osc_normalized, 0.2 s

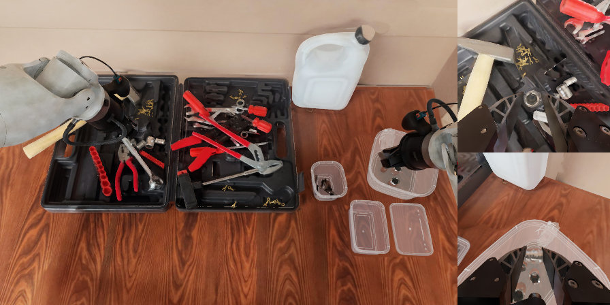R 547 -366 34, 41 24 -88, 51 -86 0, 27. L 539 245 42, 27 -16 -95, -52 -85 0, 30. Camera 109 -48 788, 47 6 -88, 12 -99 0

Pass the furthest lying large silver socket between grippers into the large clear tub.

[0.000, -0.001, 0.001, -0.001, 0.002, 0.000, 1.00, 0.000, -0.001, 0.002, 0.000, 0.000, 0.000, 0.36]
